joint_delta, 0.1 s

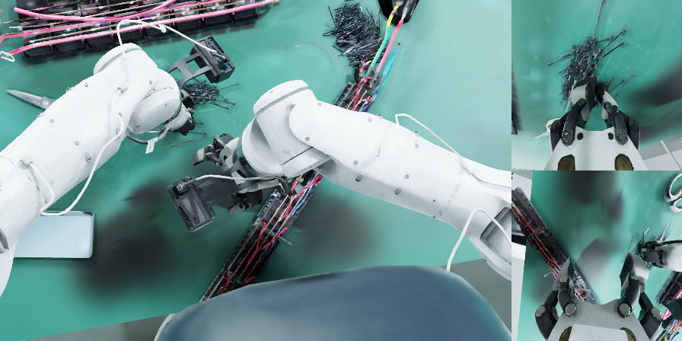R joints -40 -67 26 -97 -43 -48 69, 330 41 92, -9 47 -88, 94 33 8, 88. L joints 16 -71 7 -64 20 -13 -55, 469 84 11, 8 -16 -98, -89 -46 0, 1. Camera 196 6 1028, 15 -3 -99, -17 -99 0

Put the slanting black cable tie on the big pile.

R616591406517519412400499 L485511495478490501479499
